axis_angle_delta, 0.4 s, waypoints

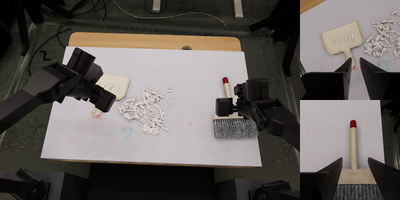R 332 -311 60, 55 4 -83, 7 -100 0, 51. L 321 190 131, 34 -20 -92, -50 -87 0, 16. Camera -1 -1 814, 40 1 -91, 4 -100 0

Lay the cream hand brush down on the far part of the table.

right position: 1.7 0.2 -3.6; rotation: -0.44 -0.10 0.89 0.8; gripper: 4.0
left position: 0.0 0.0 0.0; gripper: 1.9
